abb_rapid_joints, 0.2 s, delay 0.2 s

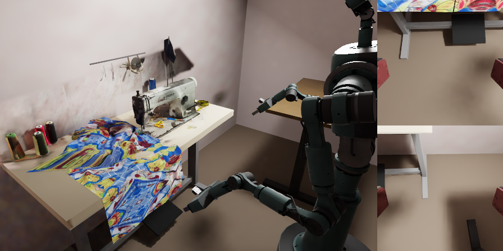R joints 121 -94 68 92 -18 -73 -155, 622 -364 37, 69 -8 -72, -6 -100 6, 86. L joints -82 -89 104 -103 18 44 -21, 553 418 -120, 66 1 -75, 0 -100 -2, 86. Base. Camera 54 1084 690, 55 -70 -45, -79 -62 0
T_ROB_R: MoveAbsJ [120.9,-94.4,67.6,92.4,-18.2,-73.4,-154.8], vmax, fine, tool0;
T_ROB_R: g_MoveTo 86.0;
T_ROB_L: MoveAbsJ [-82.2,-88.7,104.4,-102.9,18.2,44.3,-21.0], vmax, fine, tool0;
T_ROB_L: g_MoveTo 86.0;
Set_base [0.0,0.0,0.0];

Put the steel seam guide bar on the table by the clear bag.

T_ROB_R: MoveAbsJ [123.1,-100.1,61.6,106.9,-26.1,-93.4,-153.4], vmax, fine, tool0;
